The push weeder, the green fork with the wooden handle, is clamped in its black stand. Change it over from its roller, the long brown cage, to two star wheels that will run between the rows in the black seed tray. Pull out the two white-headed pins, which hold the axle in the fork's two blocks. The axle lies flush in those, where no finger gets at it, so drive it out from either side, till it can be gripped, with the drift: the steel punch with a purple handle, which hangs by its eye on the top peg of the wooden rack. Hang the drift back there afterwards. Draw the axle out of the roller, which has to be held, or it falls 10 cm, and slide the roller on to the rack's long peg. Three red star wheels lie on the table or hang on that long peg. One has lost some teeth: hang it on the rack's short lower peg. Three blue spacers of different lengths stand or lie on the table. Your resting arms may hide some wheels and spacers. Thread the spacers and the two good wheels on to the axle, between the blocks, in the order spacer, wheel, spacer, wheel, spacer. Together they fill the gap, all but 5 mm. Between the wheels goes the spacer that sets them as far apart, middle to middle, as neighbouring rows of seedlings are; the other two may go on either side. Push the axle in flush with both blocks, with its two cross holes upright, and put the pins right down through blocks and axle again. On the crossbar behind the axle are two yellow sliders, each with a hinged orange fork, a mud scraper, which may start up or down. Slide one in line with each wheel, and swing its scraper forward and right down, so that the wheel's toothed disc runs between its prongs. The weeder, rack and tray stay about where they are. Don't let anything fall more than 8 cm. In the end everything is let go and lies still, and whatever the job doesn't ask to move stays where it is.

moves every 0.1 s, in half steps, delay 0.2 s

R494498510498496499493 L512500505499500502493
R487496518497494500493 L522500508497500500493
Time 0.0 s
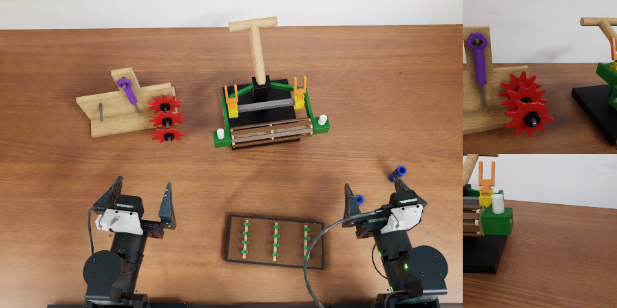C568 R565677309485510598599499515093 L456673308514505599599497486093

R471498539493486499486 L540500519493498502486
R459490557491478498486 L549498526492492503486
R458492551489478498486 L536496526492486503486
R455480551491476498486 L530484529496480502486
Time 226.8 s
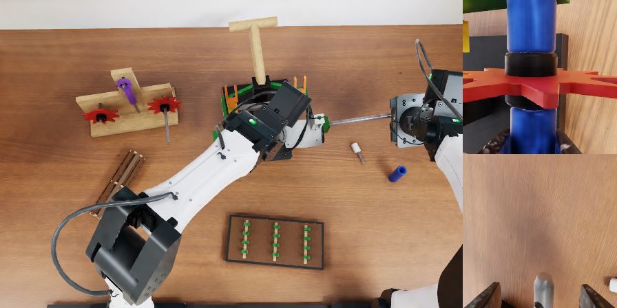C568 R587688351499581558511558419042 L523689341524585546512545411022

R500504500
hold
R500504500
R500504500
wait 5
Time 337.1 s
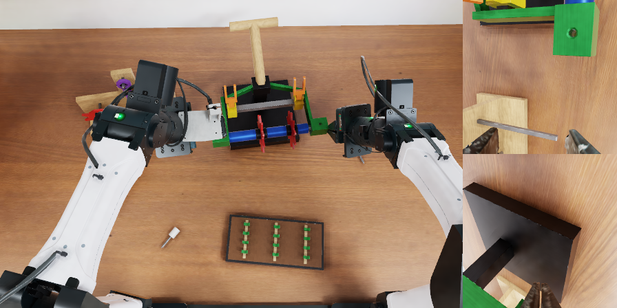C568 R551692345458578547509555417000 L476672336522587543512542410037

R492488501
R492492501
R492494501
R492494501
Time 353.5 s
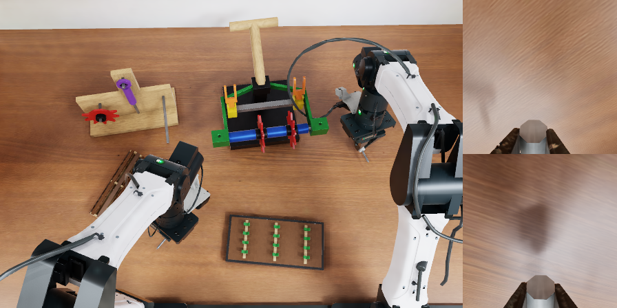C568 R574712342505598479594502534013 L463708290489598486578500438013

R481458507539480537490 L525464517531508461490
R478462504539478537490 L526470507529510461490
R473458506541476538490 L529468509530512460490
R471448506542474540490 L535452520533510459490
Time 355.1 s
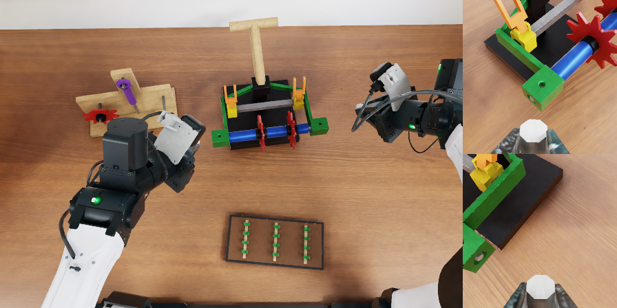C568 R563674348444564552571507570013 L481665326550557566577506437013

R408434465537476546490 L544496528520510462490
R425456461517480536490 L536506513508510473490
R429480460505480534490 L533524505501510477490
R440486469512482529490 L532524506504510480490
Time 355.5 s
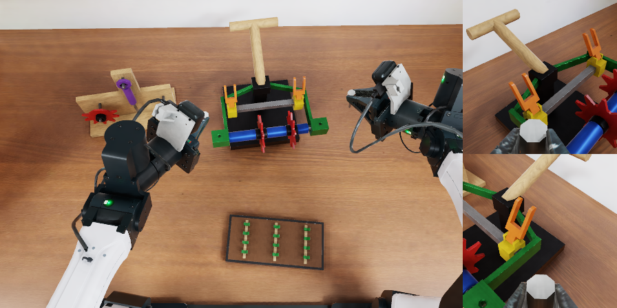C568 R555664348431539561565496576013 L486659335558530576578507438013

R441494467510482528490 L532528506504510480490
R454502468500486521490 L525536498496508486490
R467506474494488516490 L523534491492508491490
R476508479494490510490 L522524490492508493490
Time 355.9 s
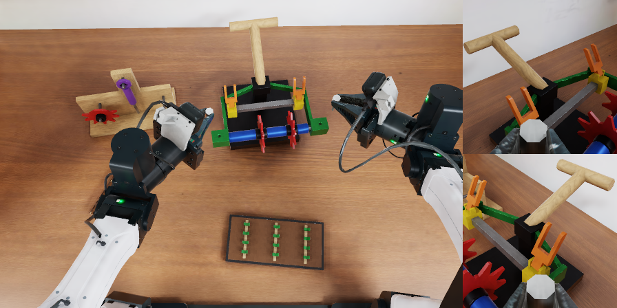C568 R548665346425525561562495579013 L487662338560519577578506438013

R479506484496490507490 L521516491494508495490
R481508486496490507490 L518516492495508496490
R479510487496492507490 L518514492497508495490
R481510486496492507490 L518516492497508495490
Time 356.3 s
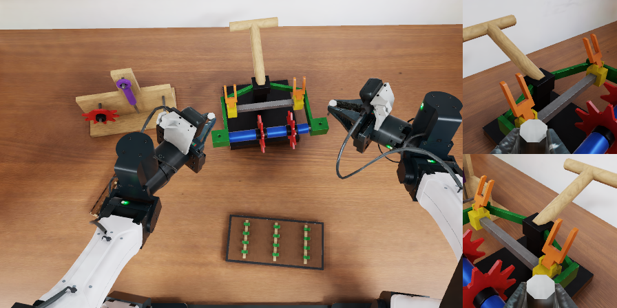C568 R547667345424523560561497579013 L488666338561519577578503437013

R481508486495492506490 L518514492495508496490
R481506489496492505490 L518512492495508496490
R481500489498492506490 L518506492497508495490
R481498489498492506490 L518504492497508495490
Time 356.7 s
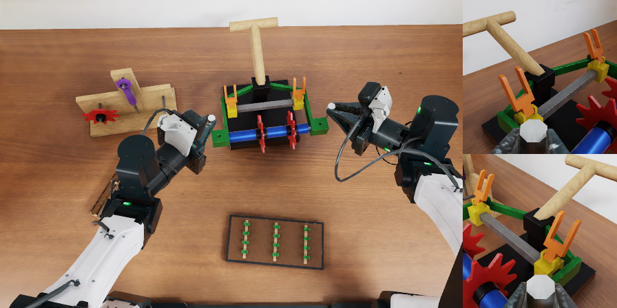C568 R547669345423523560561498579013 L488668338561519577578503438013

R481496489498492506490 L518504492495508496490
R481494489498492506490 L518502492495508496490
R481494489496490505490 L518502492495508496490
R482496487496492505490 L518502492495508496490
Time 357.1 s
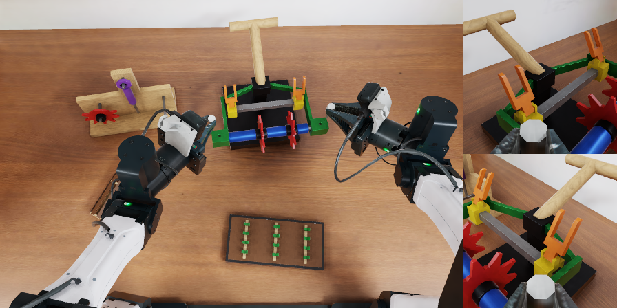C568 R547670345423523560561498579013 L488669338561519577578503438013

R481494489498490506490 L518502492495508496490
R481492489499492504490 L518502492495508496490
R481492489499492504490 L518502492495508496490
R482492490499492504490 L517500493498506496490
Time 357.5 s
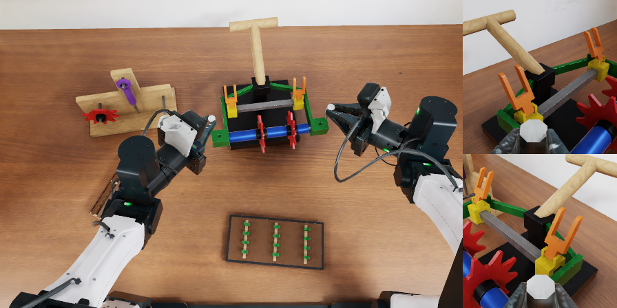C568 R547670345423523560561499579013 L488669338561519577578503437013

R482492490499492504490 L511498496
R482490490499492504490 L506498500
R482492490499492504490
R482490490499492504490
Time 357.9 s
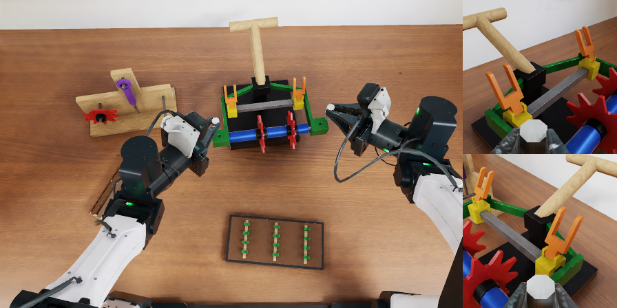C568 R547670345423523560561499579013 L490669337563519575576501435013

R482492490499492504490 L503496500
R482490490499492504490 L503496500
R482492490499492504490
R482490490499492504490
R482492490499492504490
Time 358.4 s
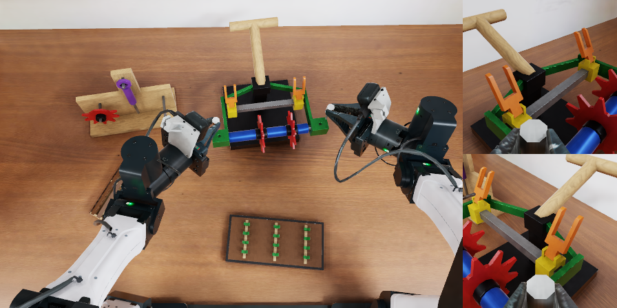C568 R547670345423523560561499579013 L490669337563519575576501435013

R482492490499492504490
R482492490499492504490
R482490490499492504490
R482490490499492504490
R485492490499492504490
R487492491499492504490
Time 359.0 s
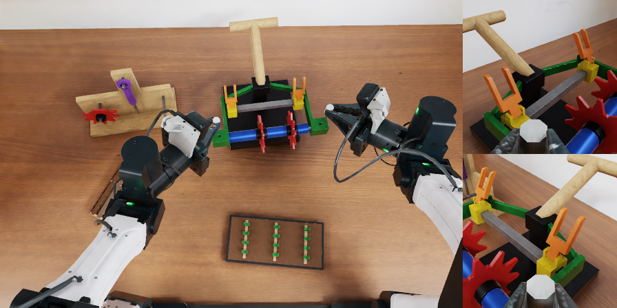C568 R546670345423523560561499579013 L490669337564519575576501435013

R487492491499492504490
R488492492499494504490
R488492492499494504490
R488492492499494504490
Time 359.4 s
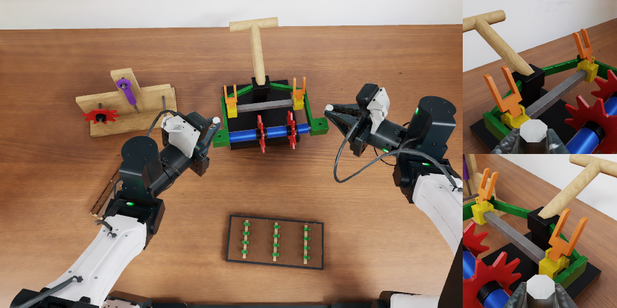C568 R546670344423523559560499580013 L490669337564519575576501435013

R488492492499494504490
R488492492499494504490
R488492492500494503490
R490492494
R493494496
R495494496
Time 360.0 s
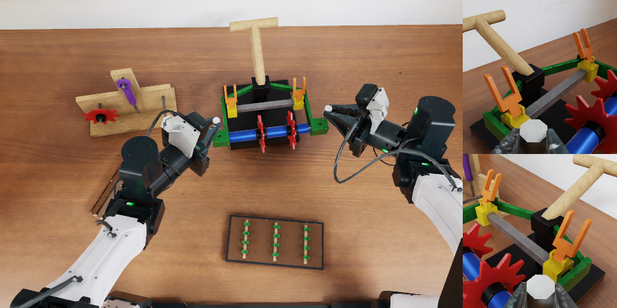C568 R545670344422522558559500580013 L490669337564519575576501435013

R495494496
R497494497
R495494496
R497494497
R497494497
R497494497
R497494497
R497494497
R497494497
R497494497
R498494499
R498496499
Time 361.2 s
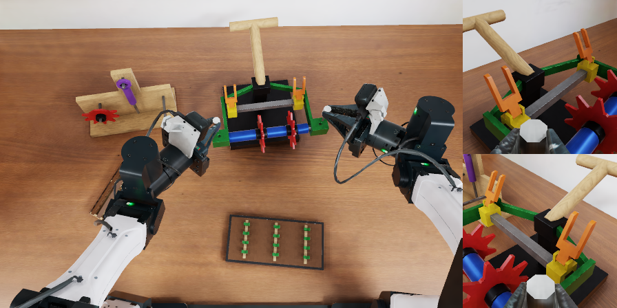C568 R545670344421522557558500581013 L490669337564519575576501435013

R498496499
R500494500
R498498499 L501502498
R498500499 L501504498
R497502497 L503510497
R497506497 L503514497
R498508496 L504516498
R500506497 L503512500
R501506498 L499506502
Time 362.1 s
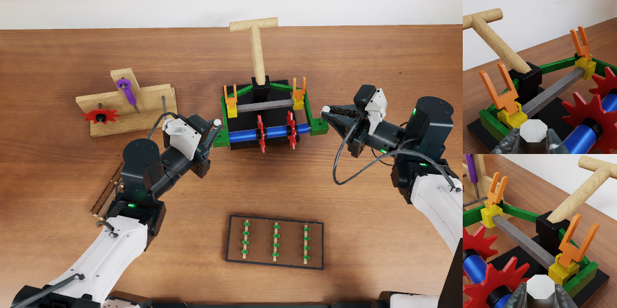C568 R544670343420521557558500582013 L491670336564518574576501435013

R501504498 L497502503
R501504498 L497500503
R500504500 L496500505
R501504498 L496500505
R501504498 L495500503
R501504498 L495500503
R500504500 L496500502
R500504500 L495498503
L496498505
L496498505
L496498505
L496498505
L496498505
L496498505
L496498505
R504504501 L496498505
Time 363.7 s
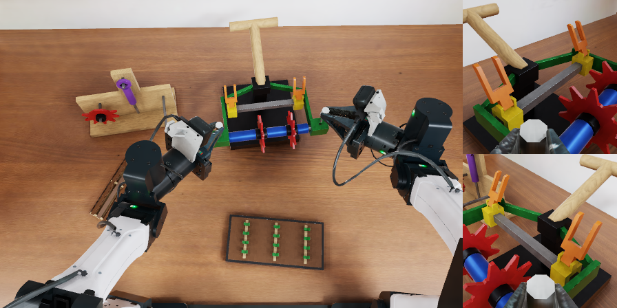C568 R544670343420521557558500582013 L491672336565519574575501434013

R504506501 L496498505
R506512502 L496498505
R507516504 L497498503
R507520504 L497498503
R506522502
R504520501
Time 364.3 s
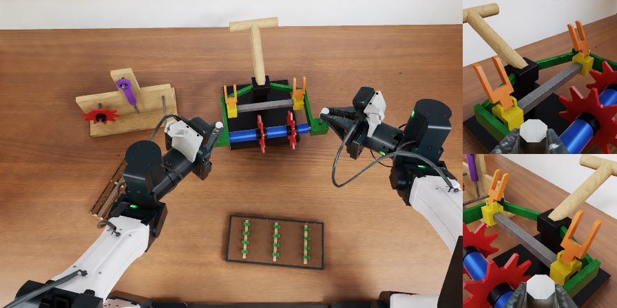C568 R544671343420521557558499582013 L491672336565519574575501434013

R504518501
R506514502
R507512501
R506512500
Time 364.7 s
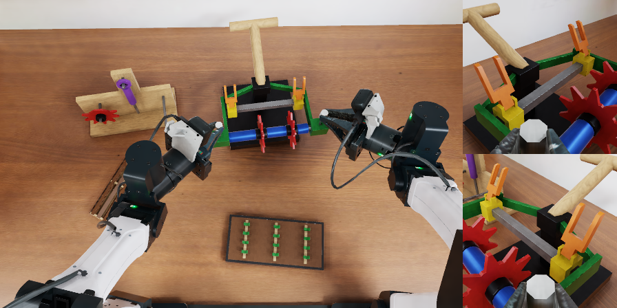C568 R544673343420521557558499582013 L491672336564519574575501434013

R504512501
R504512501
R504512501
R504512501
R504512501
R503510500
R503508500
hold
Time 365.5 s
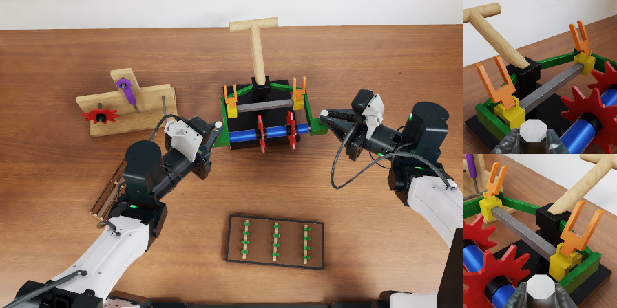C568 R544674343420521557558500581013 L491672336564519574576501435013

R501496498
R500496500
R500496500
R500494500
R500494500
R500494500
R501494498
R501494498
R500494500
R498498499 L499498502
R498502499 L497500503
R498508499
R500512500 L499504502
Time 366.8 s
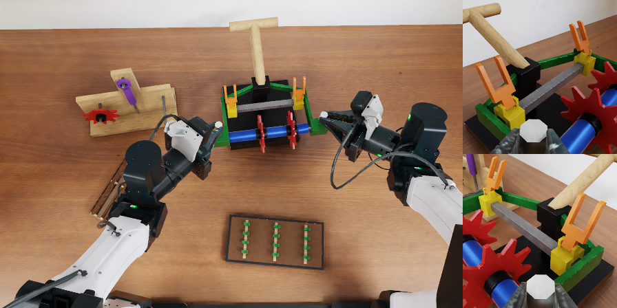C568 R544675343420522557558501581013 L491672336564519574576501435013

R500514500 L499506502
R502514501 L499508502
R502512501 L497514500
R500510500 L498516499
